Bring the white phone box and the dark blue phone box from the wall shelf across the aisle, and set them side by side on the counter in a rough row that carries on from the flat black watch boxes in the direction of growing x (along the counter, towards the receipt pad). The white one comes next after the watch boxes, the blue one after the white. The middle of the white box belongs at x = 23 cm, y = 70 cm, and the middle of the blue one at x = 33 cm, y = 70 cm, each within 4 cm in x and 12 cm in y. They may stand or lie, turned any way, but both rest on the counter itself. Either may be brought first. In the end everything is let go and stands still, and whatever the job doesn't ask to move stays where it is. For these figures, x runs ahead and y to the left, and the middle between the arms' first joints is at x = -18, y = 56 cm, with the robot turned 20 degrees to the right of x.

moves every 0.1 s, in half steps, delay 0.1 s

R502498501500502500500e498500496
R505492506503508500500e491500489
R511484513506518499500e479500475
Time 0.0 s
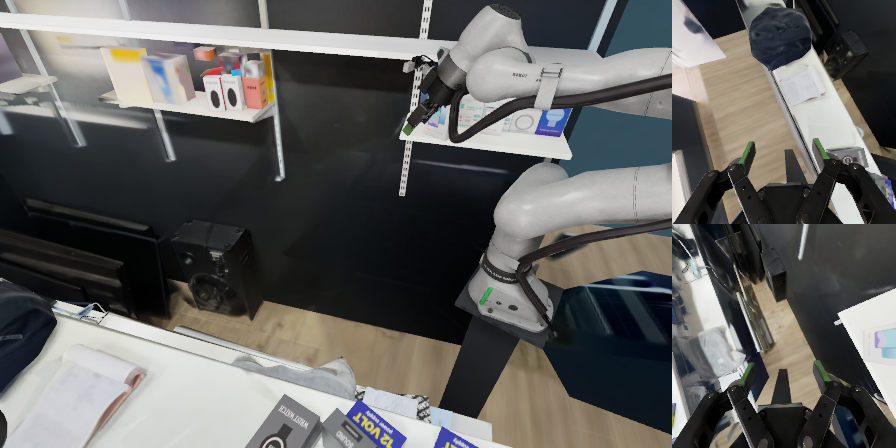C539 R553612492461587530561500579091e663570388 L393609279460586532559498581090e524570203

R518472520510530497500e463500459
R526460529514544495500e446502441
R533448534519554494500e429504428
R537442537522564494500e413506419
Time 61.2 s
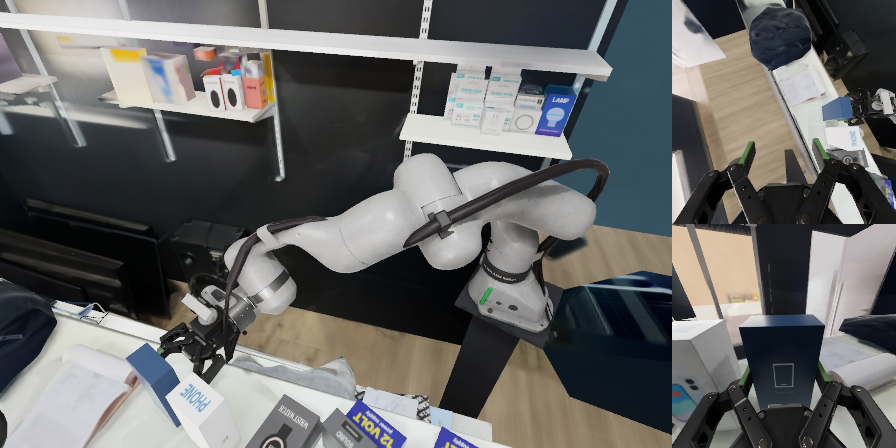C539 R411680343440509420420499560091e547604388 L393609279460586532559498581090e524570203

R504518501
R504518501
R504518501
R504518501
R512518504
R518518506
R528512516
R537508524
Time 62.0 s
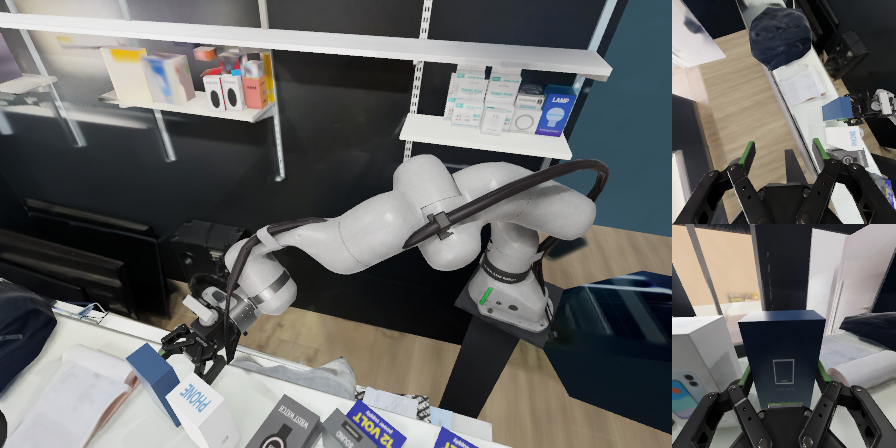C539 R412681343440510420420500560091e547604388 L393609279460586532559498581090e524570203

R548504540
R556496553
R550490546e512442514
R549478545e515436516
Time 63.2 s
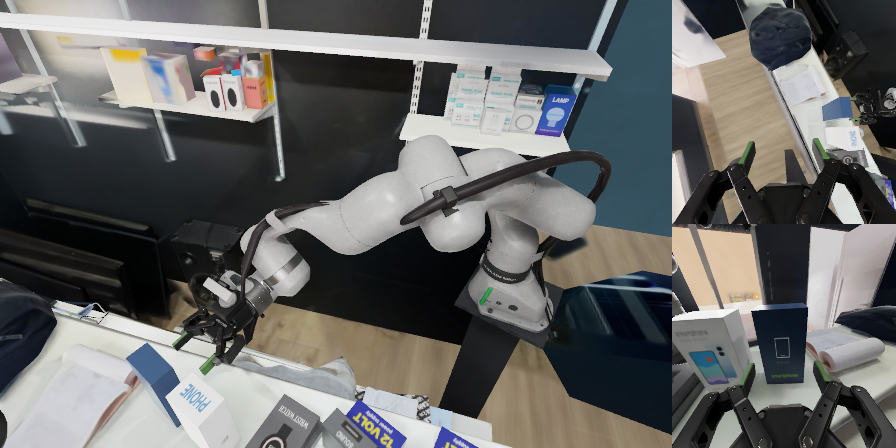C539 R420681355441511420420502559091e548595391 L393609279460586532559498581090e524570203

R534480525
R531482522
R529484518
R527486514
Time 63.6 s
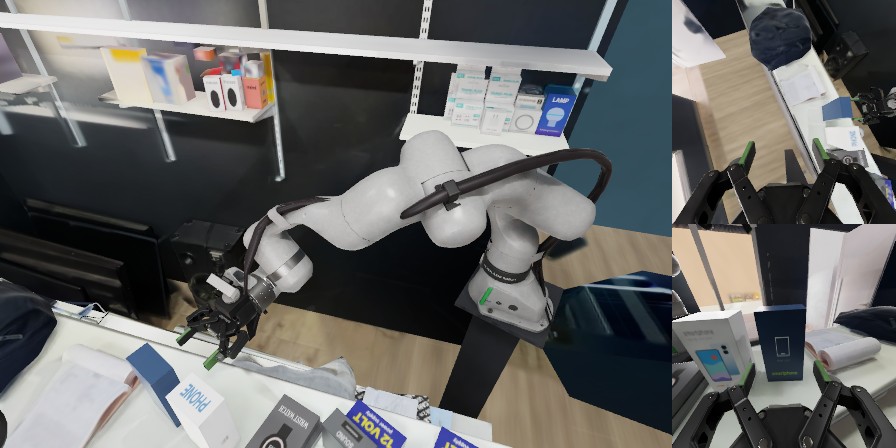C539 R421680357441510420420502559091e548594392 L393609279460586532559498581090e524570203

R525488510
R523488509
R524488508
R522488506
R521488508
R521488508
R521490508
R523490509
R523490509
R521490508
R521488508
R521488508
R522488506
R521488508
R521490508
R521490508
R521490508
R521490508
R521490508
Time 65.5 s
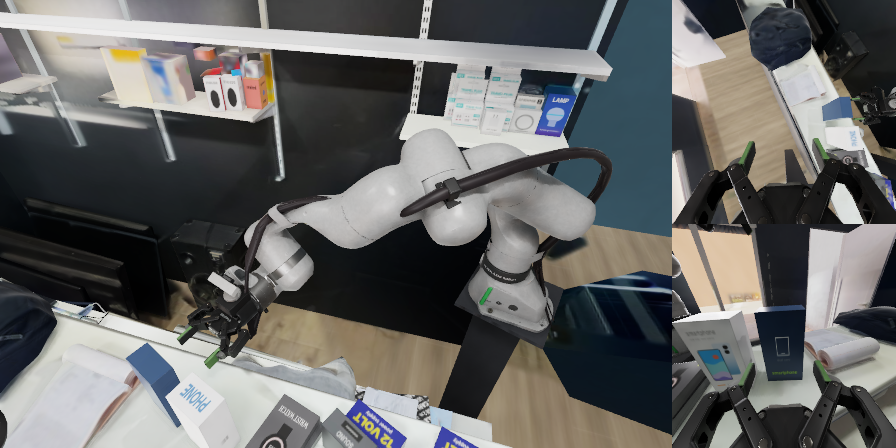C539 R422679358441510420420502559091e549592392 L393609279460586532559498581090e524570203

R521490508
R516494505
R512496501
R508500499
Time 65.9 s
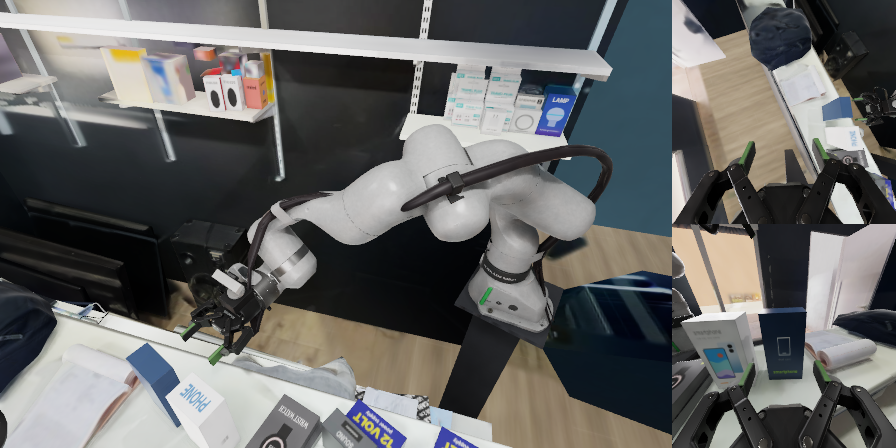C539 R424678359441509420420501560091e549591392 L393609279460586532559498581090e524570203

R507502497
R505502496
R505502496
R504502495
R504502498
R504504498
R504504498
R502502497
R502502497
R502502497
R502502497
R502502497
R502502497
hold
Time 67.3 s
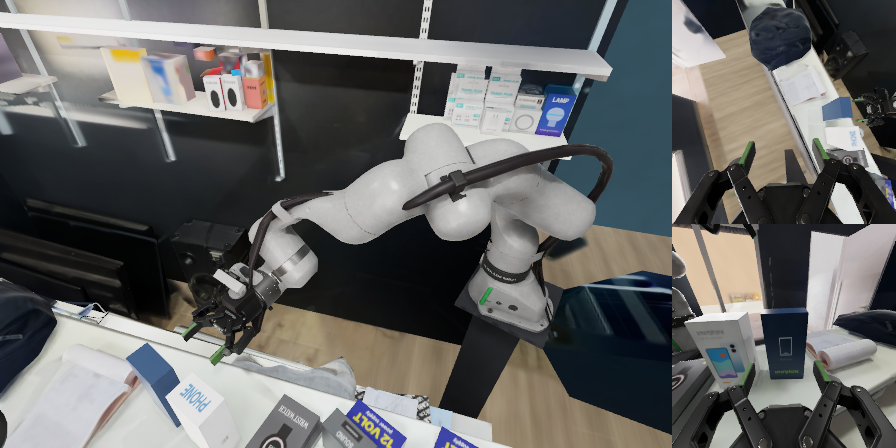C539 R425678359441510420420501559091e550590392 L393609279460586532559498581090e524570203

done
